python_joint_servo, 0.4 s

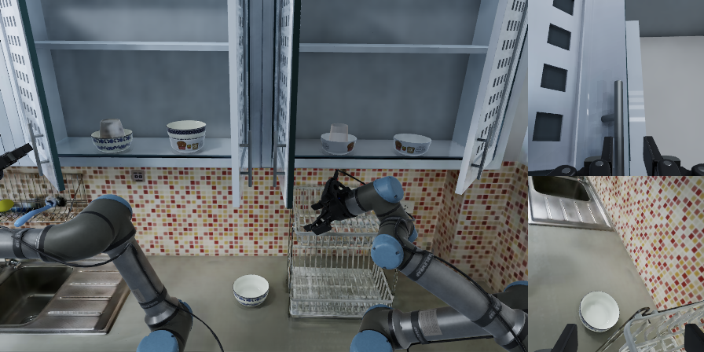R joints -27 -32 -122 -61 81 -22, 281 -147 490, 53 65 -55, 85 -35 39, 87. L joints -3 -113 -70 -25 -86 2, 171 657 757, 1 -88 47, -100 -1 0, 28. Camera -774 10 1057, 93 -1 -37, -1 -100 0
right.servo_j([-0.479, -0.566, -2.138, -1.063, 1.412, -0.379])
right.gripper.move(0.087)
left.servo_j([-0.054, -1.964, -1.217, -0.430, -1.494, 0.029])
left.gripper.move(0.028)

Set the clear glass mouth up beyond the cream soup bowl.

right.servo_j([-0.601, -0.708, -1.969, -1.084, 1.387, -0.276])
right.gripper.move(0.088)
